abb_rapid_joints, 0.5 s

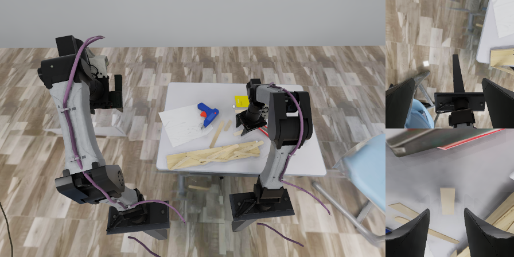R joints -4 109 68 -48 0 68, 322 -220 24, 2 0 -100, -95 -30 -2, 44. L joints 11 85 109 -87 5 11, 274 275 317, 45 0 -89, -1 -100 -1, 87. Camera -165 26 863, 52 -3 -85, -9 -100 -3
T_ROB_R: MoveAbsJ [-4.3,108.8,67.8,-48.0,-0.2,68.5], vmax, fine, tool0;
T_ROB_R: g_MoveTo 44.4;
T_ROB_L: MoveAbsJ [11.0,85.4,109.4,-87.2,4.8,10.8], vmax, fine, tool0;
T_ROB_L: g_MoveTo 86.8;

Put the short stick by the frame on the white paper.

T_ROB_R: MoveAbsJ [-4.4,111.3,67.9,-48.1,0.2,68.4], vmax, fine, tool0;
T_ROB_R: g_MoveTo 45.5;
